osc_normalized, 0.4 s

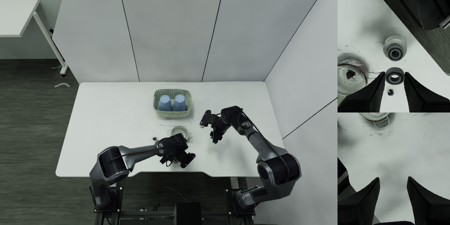R 284 -195 141, 6 9 -99, 91 -41 1, 45. L 195 10 90, 11 11 -99, -70 71 0, 31. Camera -84 10 1015, 48 2 -88, 2 -100 -1

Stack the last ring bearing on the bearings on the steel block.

[0.000, 0.000, 0.000, 0.000, 0.000, 0.000, 0.08, -0.016, -0.020, -0.019, -0.002, -0.001, 0.000, 0.99]
